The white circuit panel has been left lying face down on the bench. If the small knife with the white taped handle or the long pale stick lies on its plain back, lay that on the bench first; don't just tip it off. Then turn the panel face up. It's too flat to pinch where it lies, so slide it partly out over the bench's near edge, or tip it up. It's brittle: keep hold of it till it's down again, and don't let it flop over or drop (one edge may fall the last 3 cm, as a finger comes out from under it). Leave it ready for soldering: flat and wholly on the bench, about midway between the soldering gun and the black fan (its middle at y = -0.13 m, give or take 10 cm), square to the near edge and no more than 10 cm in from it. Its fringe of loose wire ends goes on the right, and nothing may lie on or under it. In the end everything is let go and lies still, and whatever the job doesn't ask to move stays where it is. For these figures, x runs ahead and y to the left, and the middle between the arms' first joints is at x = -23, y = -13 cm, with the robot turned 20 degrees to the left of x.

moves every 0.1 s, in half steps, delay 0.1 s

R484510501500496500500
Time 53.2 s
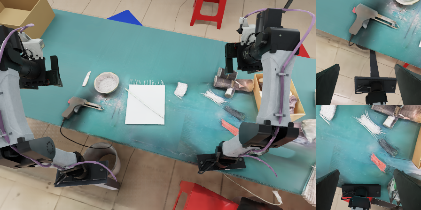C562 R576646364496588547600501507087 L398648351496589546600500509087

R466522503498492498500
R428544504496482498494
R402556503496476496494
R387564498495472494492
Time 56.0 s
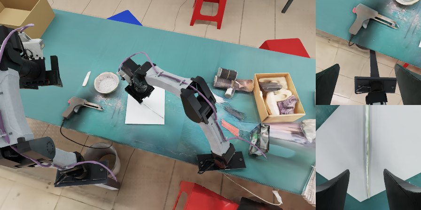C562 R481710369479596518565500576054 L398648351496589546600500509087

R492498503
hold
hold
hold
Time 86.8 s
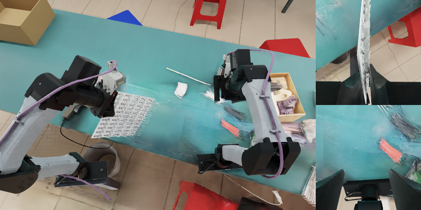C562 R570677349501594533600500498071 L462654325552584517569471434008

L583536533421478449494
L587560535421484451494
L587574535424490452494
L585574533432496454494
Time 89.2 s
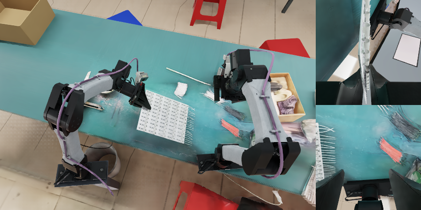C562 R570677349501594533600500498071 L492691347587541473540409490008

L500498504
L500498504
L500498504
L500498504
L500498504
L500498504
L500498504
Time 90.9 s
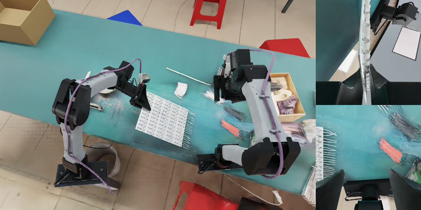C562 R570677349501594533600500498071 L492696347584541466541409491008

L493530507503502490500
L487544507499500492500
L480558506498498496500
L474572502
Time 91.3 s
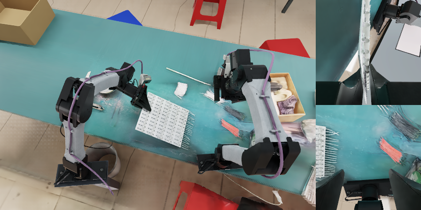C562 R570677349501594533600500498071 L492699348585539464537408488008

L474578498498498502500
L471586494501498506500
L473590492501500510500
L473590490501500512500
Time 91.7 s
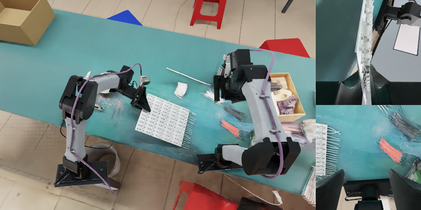C562 R570677349501594533600500498071 L491705350587534465532406488008

L473594490503500516500
L471596490506500518500
L471592490506500520500
L469588491506500522500
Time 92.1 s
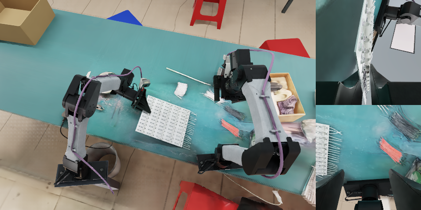C562 R570677349501594533600500498071 L491709350589529464528404490009

L469582489506500524506
L471576488508500525500
L471574488508500525500
L471574490508500525500
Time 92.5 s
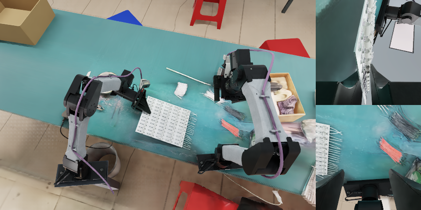C562 R570677349501594533600500498071 L491710350589528464527404490009

L469570491508500527514
L467568491509498531509
L467546493509498533517
L468518497507498532511
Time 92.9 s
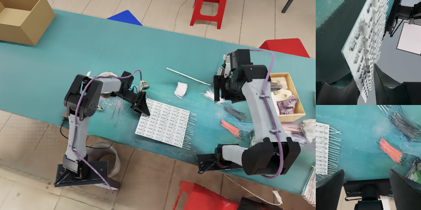C562 R570677349501594533600500498071 L489717349585539465536408485023

L462506501509498535515
L459494508515498537508
L452490520521498536508
L446492527523498536500
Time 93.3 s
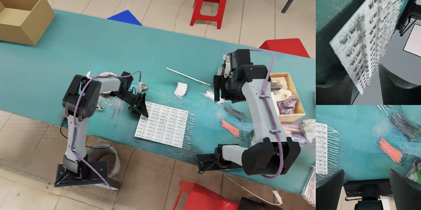C562 R570677349501594533600500498071 L485718348578552465549415484039

L444468531521496528506
L443446533520498522505
L453412532519498516507
L463392531521500512505
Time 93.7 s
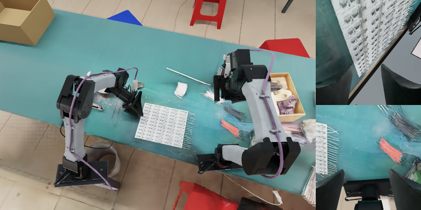C562 R570677349501594533600500498071 L477712349571561466559421482046

L472406527519500508500
L478428522517498507500
L481462516513498507500
L483480510509498509500
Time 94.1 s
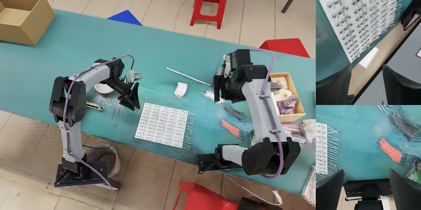C562 R570677349501594533600500498071 L475701352571563469559423478048

L485484509509498507500
L487484509507498507500
L487484509506498505500
L487486509506496505500
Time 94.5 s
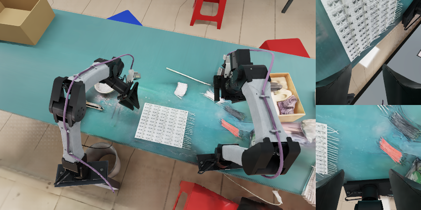C562 R570677349501594533600500498071 L475700352570564469560423477048

L489488507506498505500
L492488503504498504500
L498494500
hold
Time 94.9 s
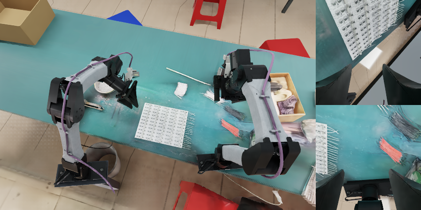C562 R570677349501594533600500498071 L473699353569567472562425475048

hold
hold
hold
hold
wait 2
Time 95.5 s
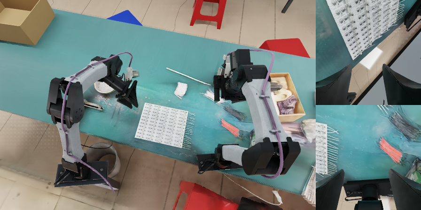C562 R570677349501594533600500498071 L473699353569567472562426475048

hold
hold
hold
hold
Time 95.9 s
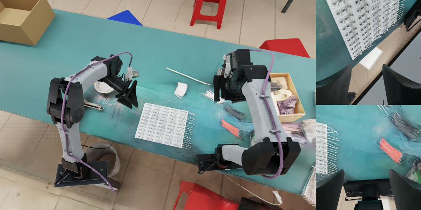C562 R570677349501594533600500498071 L473699353569567472562426476048

hold
hold
hold
hold
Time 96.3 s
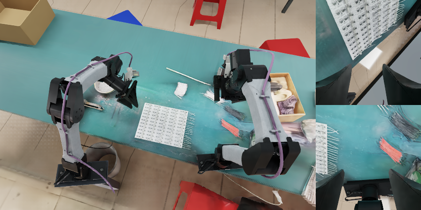C562 R570677349501594533600500498071 L473699353569567472562426476048

done
